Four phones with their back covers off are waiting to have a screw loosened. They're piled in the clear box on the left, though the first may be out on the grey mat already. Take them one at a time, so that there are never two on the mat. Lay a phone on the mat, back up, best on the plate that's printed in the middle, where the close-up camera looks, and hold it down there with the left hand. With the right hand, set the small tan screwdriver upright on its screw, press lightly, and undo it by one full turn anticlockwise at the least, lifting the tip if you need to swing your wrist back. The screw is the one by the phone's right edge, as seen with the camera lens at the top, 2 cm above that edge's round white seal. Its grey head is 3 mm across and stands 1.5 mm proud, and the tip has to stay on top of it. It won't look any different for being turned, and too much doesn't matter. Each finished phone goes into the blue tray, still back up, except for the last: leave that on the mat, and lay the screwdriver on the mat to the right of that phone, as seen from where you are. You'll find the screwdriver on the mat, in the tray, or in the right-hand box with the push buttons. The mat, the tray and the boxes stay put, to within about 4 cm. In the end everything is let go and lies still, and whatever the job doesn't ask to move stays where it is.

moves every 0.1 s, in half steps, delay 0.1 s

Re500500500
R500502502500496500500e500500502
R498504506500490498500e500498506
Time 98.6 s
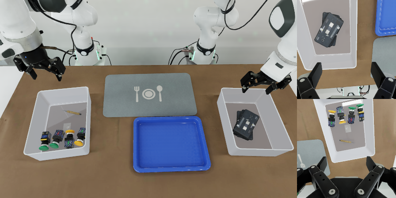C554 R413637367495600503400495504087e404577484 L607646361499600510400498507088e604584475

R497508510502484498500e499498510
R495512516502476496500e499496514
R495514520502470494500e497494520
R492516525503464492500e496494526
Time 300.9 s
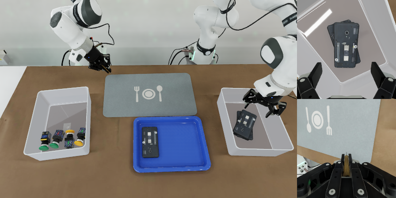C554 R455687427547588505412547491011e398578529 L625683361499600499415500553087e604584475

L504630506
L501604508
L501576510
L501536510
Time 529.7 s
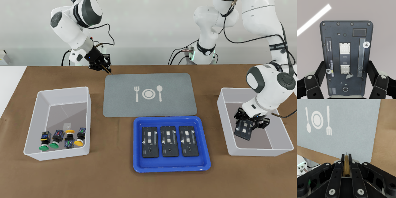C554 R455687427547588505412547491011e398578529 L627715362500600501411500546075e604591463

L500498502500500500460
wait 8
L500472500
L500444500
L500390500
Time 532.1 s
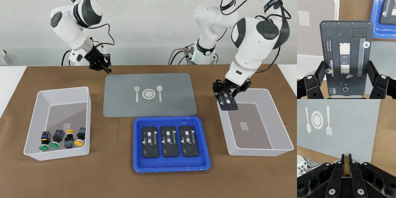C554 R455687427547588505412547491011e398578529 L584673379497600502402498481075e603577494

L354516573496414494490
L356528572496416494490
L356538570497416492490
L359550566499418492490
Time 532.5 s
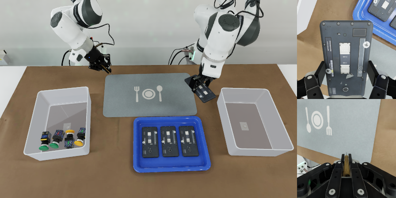C554 R455687427547588505412547491011e398578529 L562676390497600502415498447075e601576499

L359558564498418494490
L359566558498420494490
L356572553498420494490
L352578549498420496490
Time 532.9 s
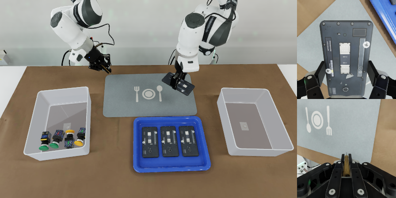C554 R455687427547588505412547491011e398578529 L537684404498600501448500415075e597577499

L348580547498420496490
L346582547498420496490
L346582547498420494490
L365586532500432496490
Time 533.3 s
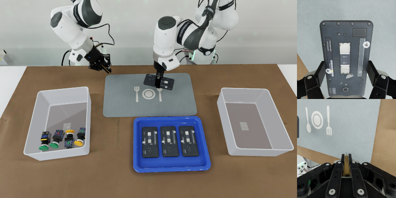C554 R455687427547588505412547491011e398578529 L515695416498600501486500401075e590579494

L384590517500444496490
L424584494498464496490
L457574479498480496490
L478550472498490496490
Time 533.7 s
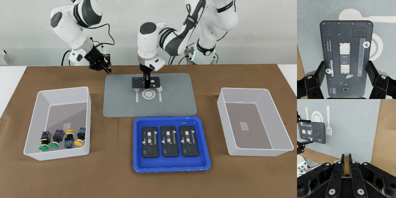C554 R455687427547588505412547491011e398578529 L502707421499600501507501400075e583582488

L486526471498494496490
L490510473496494496490
L490504475496494498490
L490504477496496496490
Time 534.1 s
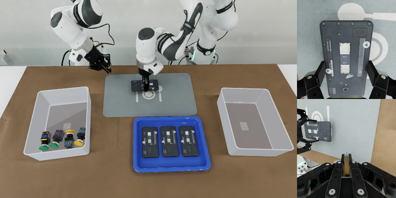C554 R455687427547588505412547491011e398578529 L501710421499600502508502400075e581584485

L492506477496496496490
L491506481
L493508489
L494508496
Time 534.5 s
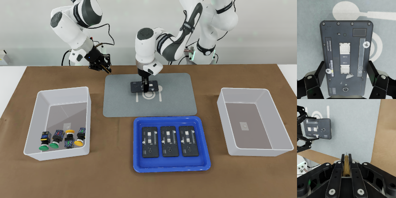C554 R455687427547588505412547491011e398578529 L501710418499600500510500401075e580584484

L498504500
hold
L504496502
L504494502
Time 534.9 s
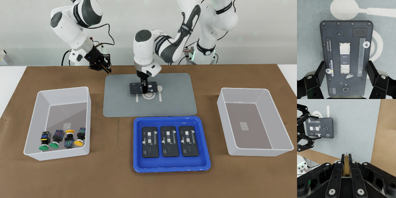C554 R455687427547588505412547491011e398578529 L500711418500600500510500401075e578585483

L504496502
L504496502
L504496502
L504496502
L504496502
L504496502
L504506502
L504516502
L504522502
L504528504
L502530502
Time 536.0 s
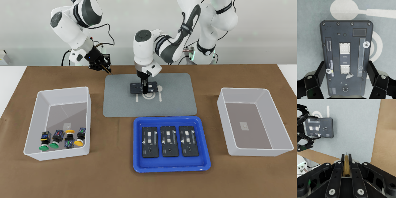C554 R455687427547588505412547491011e398578529 L501711418501600501510500400075e578585483

L498530502
L494526500
L492524497
L492520497498500504514
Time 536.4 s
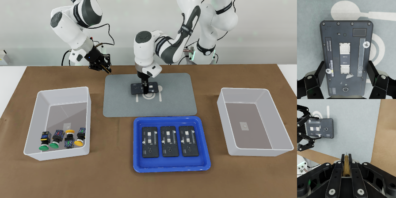C554 R455687427547588505412547491011e398578529 L501713418502600501510501400075e578585483

L492518497498500504512
L494518498498500504512
L494518500498500502507
L498518502
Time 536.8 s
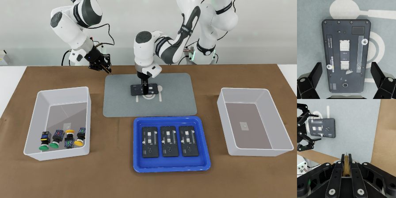C554 R455687427547588505412547491011e398578529 L501713418500600500510500400087e578586482

L498514502
L498510500
hold
hold
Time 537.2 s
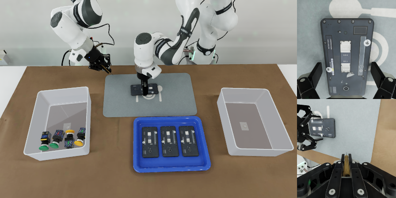C554 R455687427547588505412547491011e398578529 L500716418500600500510500400087e577586482

L500496498
L500496500
L500496500
L500496500
L500496500
L500496500
L500496500
L500496500
L500496500
L500496500
L500496500
L500496500
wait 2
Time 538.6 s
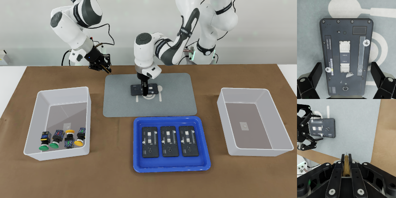C554 R455687427547588505412547491011e398578529 L500715418500600500510500400087e577586482

L500478500
L500458502
L504446502498524504500
L508442505493550510500
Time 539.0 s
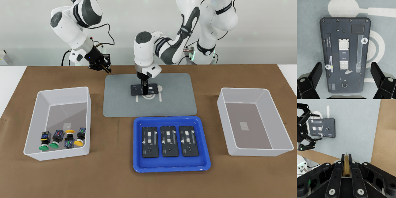C554 R455687427547588505412547491011e398578529 L500711417500600498508498400087e579585483

L514460507489590515460
L521482514489608519460
L523500516491588517460
L525508518491588519460
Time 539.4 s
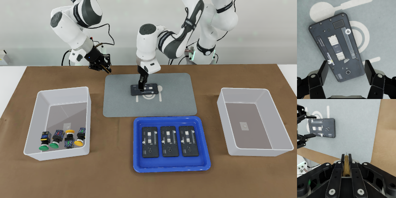C554 R455687427547588505412547491011e398578529 L500706416492599494464491407052e582582487

L521508516493568516460
L517506515493578518460
L515504513493566514472
L515502511491574515488
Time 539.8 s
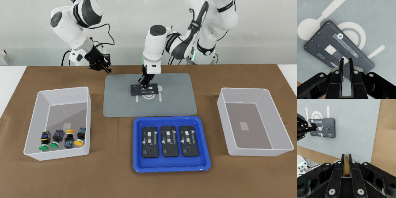C554 R455687427547588505412547491011e398578529 L502707417483598495433484427003e585581489

L515502509491566515500
L515502509489574517500
L517502509489566515500
L517500509485574517500
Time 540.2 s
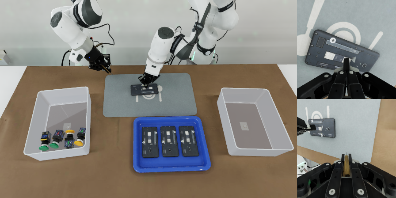C554 R455687427547588505412547491011e398578529 L503707417475597498413476457000e586580490

L516500507485564515500
L518498507481572517500
L516498507483562515500
L518496507473570516500
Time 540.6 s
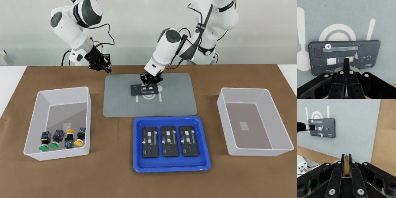C554 R455687427547588505412547491011e398578529 L504707418468595501406468492000e587580491

L516496507473558514500
L518494507467564518500
L518494507469556516500
L520494507465564517500
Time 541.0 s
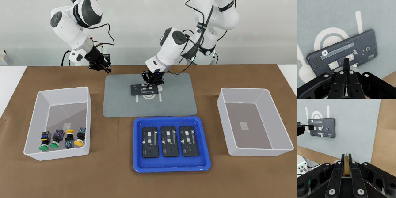C554 R455687427547588505412547491011e398578529 L504707418462592500410463523000e588580492

L522494506467558514500
L522494506463564515500
L520492503467558516500
L520492503463566517500
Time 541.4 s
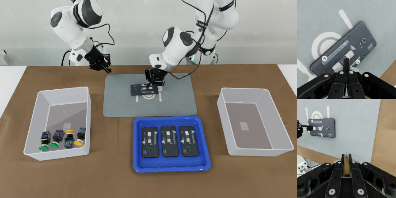C554 R455687427547588505412547491011e398578529 L505706418453588498429463560000e589579493

L520492505467558516500
L520492507463568517500
L518492507469556516500
L518490507465564517500
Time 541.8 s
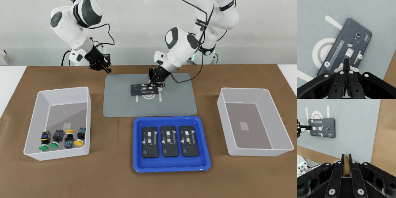C554 R455687427547588505412547491011e398578529 L507705418447585499455473585000e590579494

L520488507462572521500
L518498505466564520500
L516508503473548516500
L510518501483526511500
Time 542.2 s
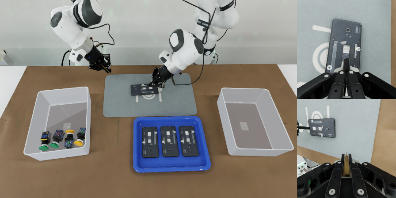C554 R455687427547588505412547491011e398578529 L509705419441581504488486598000e591579493

L504526504491512507500
L500528504498506506500
L500528500
L498526498
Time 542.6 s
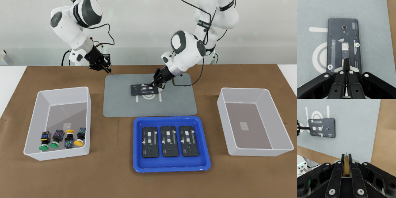C554 R455687427547588505412547491011e398578529 L509707420441580505494489599000e591579492

L498524496
L498522494
L497520492
L497516492
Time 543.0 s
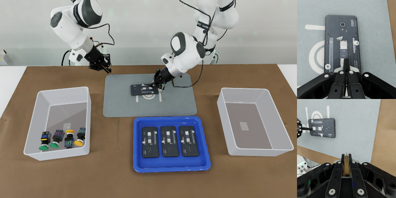C554 R455687427547588505412547491011e398578529 L510709420440580506495488599000e590579491

L497514490498498506500
L497512490498498506500
L497510488
L499510488
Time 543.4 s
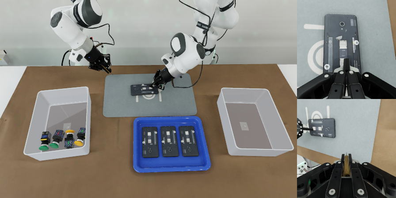C554 R455687427547588505412547491011e398578529 L509710420440580506495488599000e590579491

L499510490
L499508490
L498508494
L500508496
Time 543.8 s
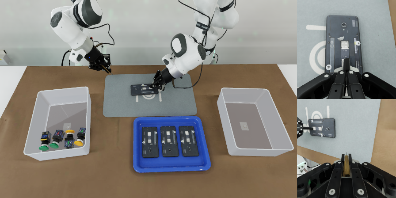C554 R455687427547588505412547491011e398578529 L509710419438578505494489599000e590580490

L500508498
L500508500
L500508500
L500508500
L502508502
L502508502
L502508502
L502508502
L502508502
Re500500498 L502508502
R502502500502502502490e500498496 L502508502
R502502500504506502490e502498494 L502508502
R504504498508510505490e503496490 L502508502
R508506499512514507490e503496484 L502508502
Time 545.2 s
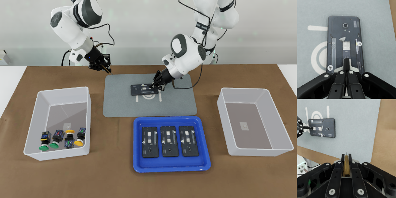C554 R455687427547588505412547493011e398578529 L509710419438578505494489599000e590580490

R510508497513516511490e506494478 L502508502
R512510495515520513490e508492473 L502508502
R513512491517522517490e511490465 L502508502
R515514487518524521490e513488457 L502508502
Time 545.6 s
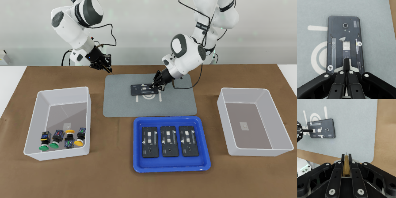C554 R456688428545589506411545504011e398578528 L509710419438578505494489599000e590580490

R517516481518526523490e516486449 L502508502
R522520478520528524490e521484439 L502508502
R526524476520532526490e523484432 L502508502
R528526472520534526490e526482426 L502508502
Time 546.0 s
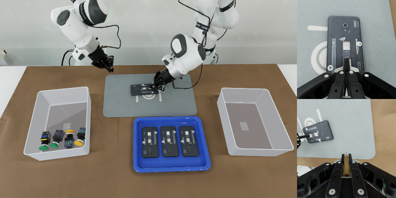C554 R458688429539592507409537521011e399577527 L509710419438578505494489599000e590580490

R530528470520536528490e526484424 L502508502
R534528470518538527490e528484422 L502508502
R536528471518540527490e528486420 L502508502
R540528471516540527490e530488420 L502508502
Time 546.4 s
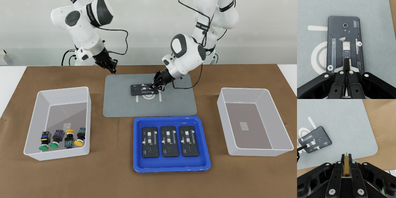C554 R461690428530595509413524542011e400576522 L509710419438578505494489599000e590580490

R542528471514542527490e530490420 L502508502
R546528469512542527490e532490420 L502508502
R548530470510544525490e534492420 L502508502
R552530472508544525490e536494420 L502508502
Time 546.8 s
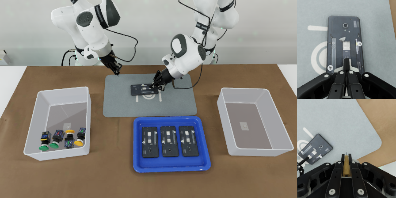C554 R466691427522597509423512562011e402575516 L509710419438578505494489599000e590580490

R554530472508544525490e536496420 L502508502
R556530474506544525490e536498420 L502508502
R558530474504544522490e538500421 L502508502
R560530474503544520490e538500423 L502508502
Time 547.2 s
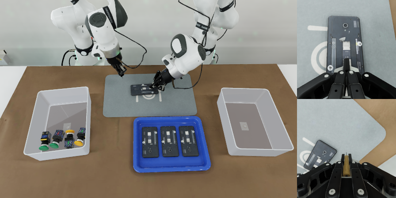C554 R471693426515599508436503577011e405575511 L509710419438578505494489599000e590580490

R560532474503542518490e538502425 L502508502
R562532477501540518490e538504425 L502508502
R562530477499540516490e538506427 L502508502
R564530479499538514490e537506429 L502508502
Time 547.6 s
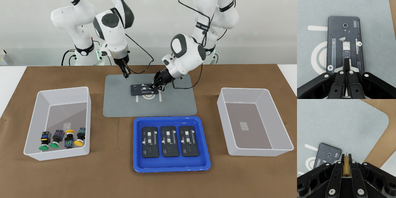C554 R477695426508599506456498590011e408575506 L509710419438578505494489599000e590580490

R564530481497538514490e537508433 L502508502
R561530483497536512490e537510435 L502508502
R561530485497534510490e537510437 L502508502
R559530484497530510490e537510441 L502508502
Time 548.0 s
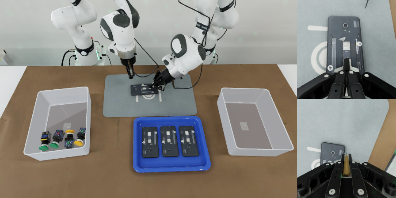C554 R484697425504600504477497597011e411575501 L509710419438578505494489599000e590580490

R555528484497528508490e534510442 L502508502
R553528484495524508490e534512444 L502508502
R549526484496522506490e530512448 L502508502
R545526483498518506490e528512450 L502508502
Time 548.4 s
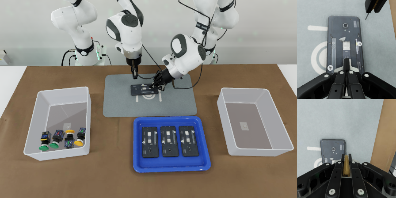C554 R489698426501600502489498599011e413575498 L509710419438578505494489599000e590580490

R541524485498516504490e527510454 L502508502
R537522485498512504490e525510456 L502508502
R531522486498508504490e523510460 L502508502
R527520486e521508463 L502508502
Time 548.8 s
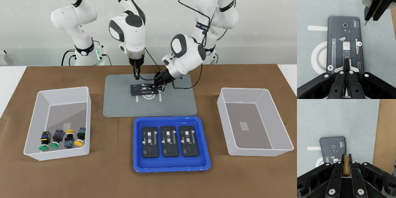C554 R492699426500600501498499600011e414576496 L509710419438578505494489599000e590580490

R525520486 L502508502
R525520486 L502508502
R523520486 L502508502
R523520486 L502508502
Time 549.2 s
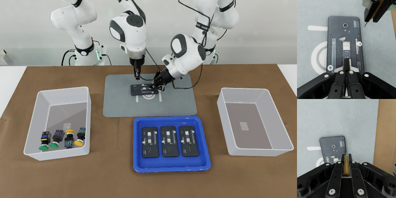C554 R492699425500600501499499600011e415576495 L509710419438578505494489599000e590580490

R521520490 L502508502
R517518493 L502508502
R508514497 L502508502
R502506498 L502508502
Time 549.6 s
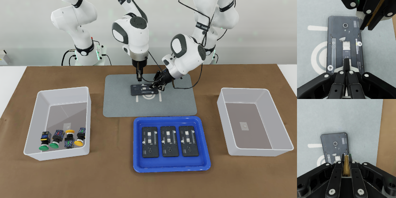C554 R495701424499600501499499600011e416577492 L509710419438578505494489599000e590580490

L502508502
R494494500 L502508502
R494492502 L502508502
R492494501 L502508502
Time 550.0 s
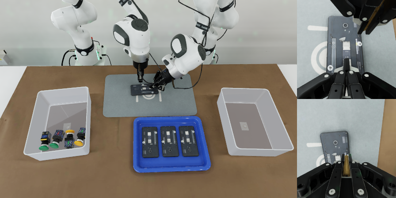C554 R496702424499600501499499600011e417577490 L509710419438578505494489599000e590580490

R492494501 L502508502
R492494501 L502508502
R492494501 L502508502
R492494501 L502508502
R492494501 L502508502
R492498503 L502508502
R492500505 L502508502
R494502506 L502508502
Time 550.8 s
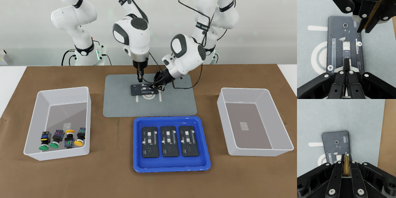C554 R495701424499600500499500600011e417577491 L509710419438578505494489599000e590580490

R496502506 L502508502
L502508502
L502508502
L502508502
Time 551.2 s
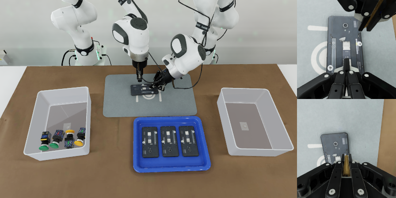C554 R495701424499600500499500600011e417577492 L509710419438578505494489599000e590580490

L502508502
L502508502
R500502498 L502506502
R500504498 L502502502
R500506500
R502506500
R502508500
R502508500
R504508498
R504508498
R504506496
R504506496
R504506496
R504506496
R504506496
R504506496
R504506496
R504506496
R504506498
R504506498
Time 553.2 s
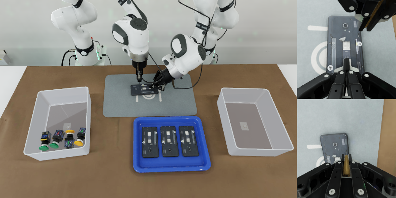C554 R494702424499600500499500600011e417577491 L509710419438578505494489599000e590580490

R502504498
hold
hold
hold
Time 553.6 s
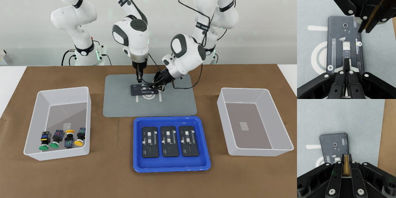C554 R495703424499600501499499600011e417577491 L509710419438578505494489599000e590580490

hold
hold
hold
hold
hold
hold
R502498500
R500500500
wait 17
R500502500
R500502500
hold
hold
hold
hold
R500502500
hold
hold
hold
hold
hold
L502506502
R500502500 L502508502
R500504502 L502508502
R498504502 L502508502
R498504504 L502508502
R498504504 L502508502
R496506504 L502508502
R496506504 L502508502
R496506504 L502508502
R496506504 L502508502
R496506504 L502508502
R496506504 L502508502
R496506504 L502508502
R496506504 L502508502
R496506504 L502508502
R496506504 L502508502
R496506504 L502508502
R496506504 L502508502
R496506504 L502508502
R496506504 L502508502
R496506504 L502508502
R498506506500452498490 L502508502
R500506506500406498490 L502508502
R498506506500368498490 L502508502
R498506506500352498490 L502508502
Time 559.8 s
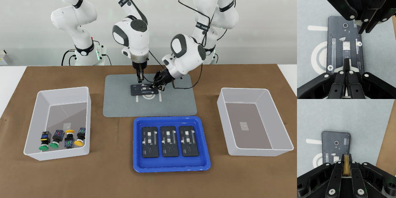C554 R495703424499600501467499594011e417577490 L509710419438578505494489599000e590580490

R498506506500350498490 L502508502
R498506506500388498490 L502508502
R498506506500386498490 L502508502
R498506506500374498490 L502508502
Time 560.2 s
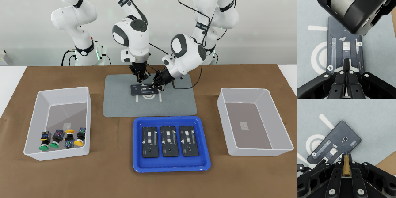C554 R495703424499600501417499555011e417577490 L509710419438578505494489599000e590580490

R496506506500354498490 L502508502
R496506504500352498490 L502508502
R496506504500388498490 L502508502
R496506504500386498490 L502508502
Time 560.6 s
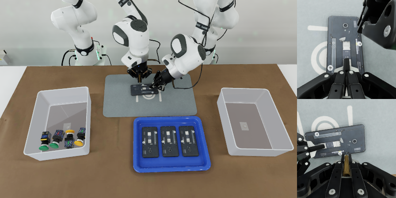C554 R495703424500600501401500489011e417577490 L509710419438578505494489599000e590580490

R496506504500376498490 L502508502
R496506504500356498490 L502508502
R498506502500352498490 L502508502
R498506502500390498490 L502508502
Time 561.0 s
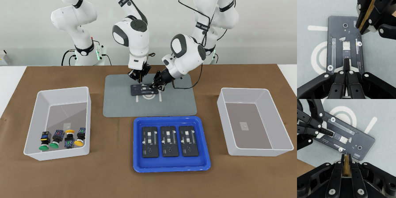C554 R494703424499600501428500431011e417577490 L509710419438578505494489599000e590580490

R498506502500388498490 L502508502
R498506502500376498490 L502508502
R498506502500356498490 L502508502
R498506502500348498490 L502508502
